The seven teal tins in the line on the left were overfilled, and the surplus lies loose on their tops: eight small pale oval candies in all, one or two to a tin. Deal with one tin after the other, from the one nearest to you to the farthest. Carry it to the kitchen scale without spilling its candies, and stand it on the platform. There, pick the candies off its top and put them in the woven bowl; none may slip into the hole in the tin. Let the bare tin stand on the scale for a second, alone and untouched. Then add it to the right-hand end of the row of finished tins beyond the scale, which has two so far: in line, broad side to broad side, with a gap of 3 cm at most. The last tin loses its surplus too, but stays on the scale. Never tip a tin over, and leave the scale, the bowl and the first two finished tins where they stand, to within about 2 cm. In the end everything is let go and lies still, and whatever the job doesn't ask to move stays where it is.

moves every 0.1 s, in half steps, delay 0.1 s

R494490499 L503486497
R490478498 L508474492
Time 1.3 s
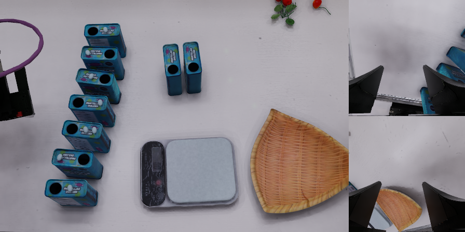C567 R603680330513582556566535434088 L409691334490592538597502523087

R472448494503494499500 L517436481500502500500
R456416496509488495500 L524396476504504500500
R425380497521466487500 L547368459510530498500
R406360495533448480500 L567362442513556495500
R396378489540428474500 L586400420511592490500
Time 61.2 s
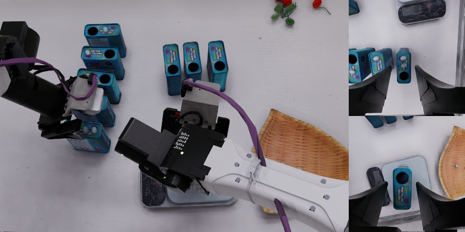C567 R508680313517575564597498477051 L454680324563577491488498401053

R500502500500500500476
R498504499500500500492
R500488500500500500492
R500474500500500500492
R500438500
R498402499
R509382519501494503490
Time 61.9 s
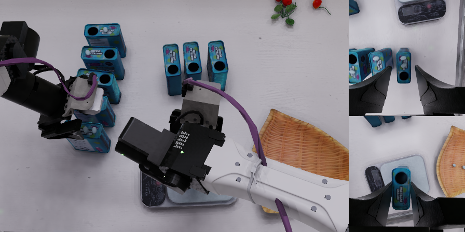C567 R508676313517576563597497477035 L454680324563577491488498401053

R526388536502488501490
R565416570500472496490
R593426605500462496490
R609430629503454499490
R609440638504448502490 L500500500502502501500
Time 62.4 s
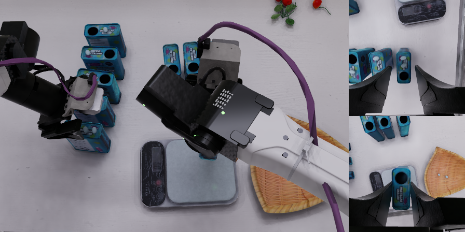C567 R521660326511577563599498486035 L454680324563577491488498401053

R593456644504446502490 L499508502
R577470652504446502490 L499514502504506502500
R540486662507456503490 L498522504
R504494677510466507490 L498530504
R464518670514476508490 L497536501
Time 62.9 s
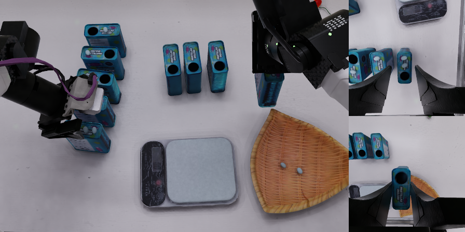C567 R544656352501579561600497503035 L454681324563577492488499401053

R444538655516484509490 L497540497
R444554615516490509490 L497540497
R450556594519494511490 L497540497
R457558566519496511490 L497538497
R465570550517496510490 L496536494499502502500
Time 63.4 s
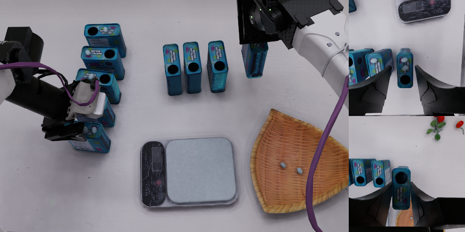C567 R538669370497578563600498508035 L454686324563577491487499401053

R474580534512496508490 L496528494
R474576528510496507490 L497522492
R474550528510496507490 L496516494
R474532528510496507490 L497514492
R474516528510496507490 L497514492
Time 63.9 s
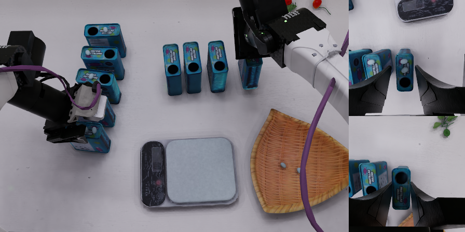C567 R538683369497579562600497508035 L454687324563577491487499401053

R476512524508496506490 L497514492
R475510522506496505490 L496512494
R477510523506496505490 L497506497
R478510521506496505490
R478510521506496505490
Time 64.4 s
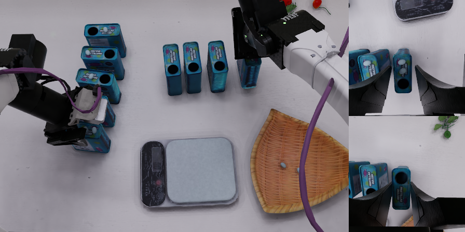C567 R538684370497578563600498508035 L454689323562578490487498401053

R478508519506496505490
R482502512505498504490
R488496508
R494492504
R498492504
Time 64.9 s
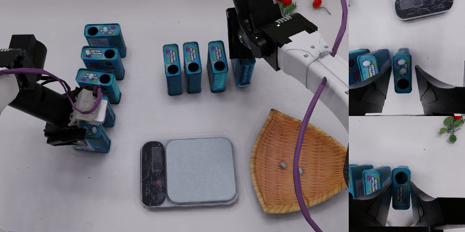C567 R535686372494577564600499510035 L454689323562578490486498401053

R501494503
R502494501
R502494501
R502494501
R502494501
R502494501
R502494501
R502494501
R502494501
R502494501
R500500500
R499506497502500501490
R499512493
R499518493
R500524491
R501528487
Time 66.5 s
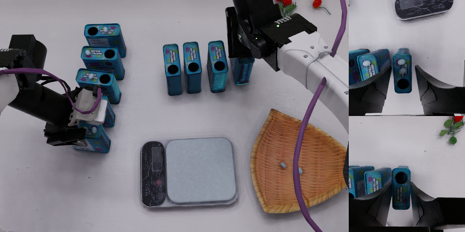C567 R535686373494576565600500510035 L454689323562578490486498401053

R500522489498500499514
R500516489498500499508
R500510491500500500506 L500500500500500500474
R500512489 L500500500500500500474
R503504479 L502500501500500500482
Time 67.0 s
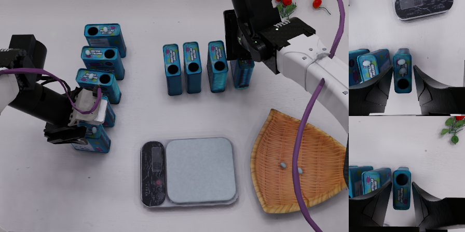C567 R535687373493575565600500510043 L454689323562578490486498401035

R503496469 L500500500500500500493
R507470446 L502488501500500500493
R508440429 L504474500500500500493
R511422415 L512440499500498500490
R515420412 L521404498500496500490
